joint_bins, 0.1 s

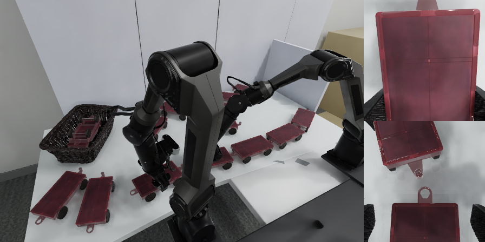R joints 64 126 -86 27 24 -42, 196 194 73, 5 58 -81, 99 -12 -3, 93. L joints 21 88 -26 -16 35 117, 180 339 43, 3 -15 -99, -99 -17 0, 75. Camera -229 435 569, 74 -33 -58, -41 -91 0

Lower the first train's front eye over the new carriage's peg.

128 129 128 130 126 126 241 128 128 128 128 128 128 158
